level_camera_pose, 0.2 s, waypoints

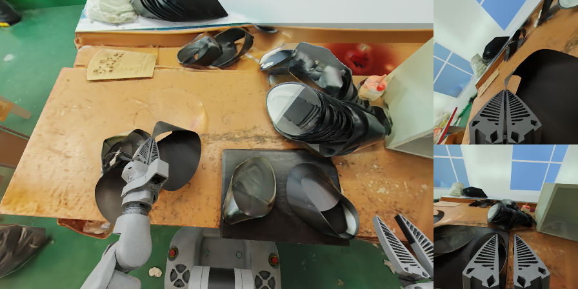R 387 471 -19, -3 43 90, 100 -3 5, 42. L -247 546 228, -14 41 90, 64 74 -23, 2. Camera 668, -4 93 37, 100 4 0
R597618245497543590600497505042 L438636307486541590564574477002

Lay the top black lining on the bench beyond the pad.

R597618245497543590600497505044 L446637323485539591564574479000
